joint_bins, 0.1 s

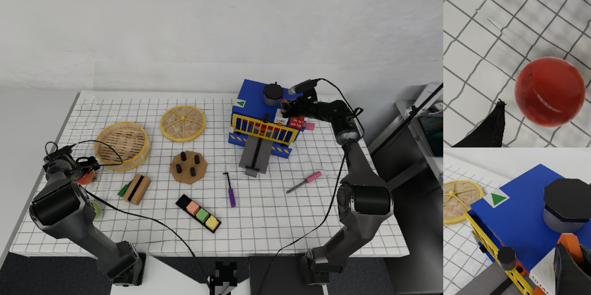R joints -4 100 -90 44 44 -56, 496 -228 282, 70 42 -57, 51 -86 -1, 9. L joints 39 99 -58 -6 28 6, 315 542 77, 34 26 -91, 60 -80 0, 98. Camera -104 22 910, 55 -2 -84, 0 -100 2

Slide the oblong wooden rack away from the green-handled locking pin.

128 128 128 128 128 128 0 122 115 132 123 140 146 254
